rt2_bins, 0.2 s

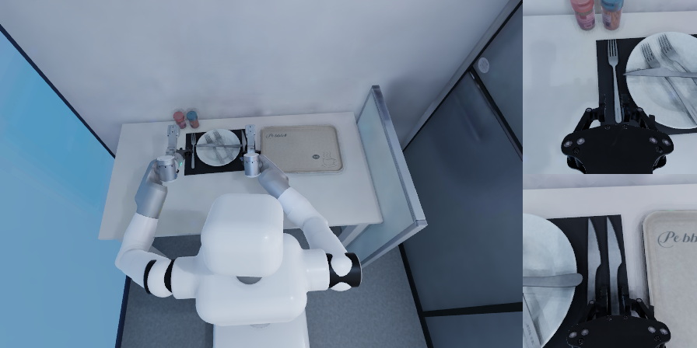R 614 7 22, 70 3 -71, 4 -100 0, 21. L 568 296 120, 74 0 -67, 0 -100 0, 21. Camera -121 -30 1165, 47 -1 -88, -3 -100 -1

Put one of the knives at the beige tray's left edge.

0 128 128 124 128 128 128 181 128 128 128 128 128 128 180
